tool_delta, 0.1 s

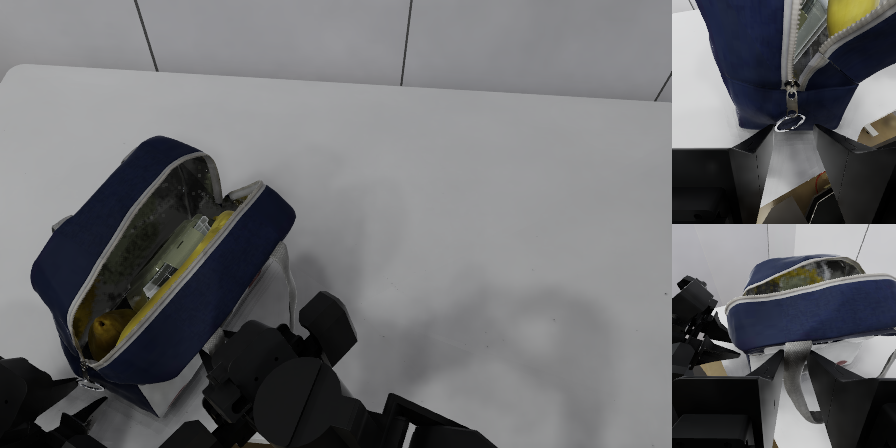R -106 513 219, -69 35 64, 67 -3 74, 17. L -261 613 212, 39 62 68, 87 1 -50, 36. Camera 673, 0 82 57, 100 0 0

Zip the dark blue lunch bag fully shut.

R500500500500500500483 L499499500500500500501
